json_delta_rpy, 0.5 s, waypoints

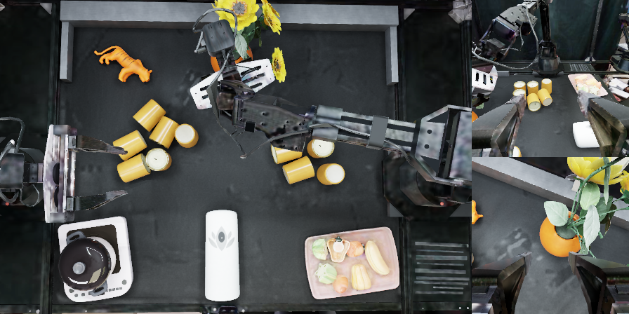R 216 9 152, 54 13 -83, 35 -93 8, 43. L 4 181 296, 2 -100 0, -100 -2 4, 55. Camera -9 6 856, 7 -3 -100, 0 -100 3

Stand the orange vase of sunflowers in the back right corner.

{"right": {"position": {"x": 0.5, "y": 4.9, "z": -11.3}, "rotation": {"roll": -3.9, "pitch": -23.4, "yaw": -19.5}, "grip": 0.80}, "left": {"position": {"x": -0.1, "y": 0.1, "z": 0.2}, "rotation": {"roll": 0.0, "pitch": -0.1, "yaw": 0.0}}}
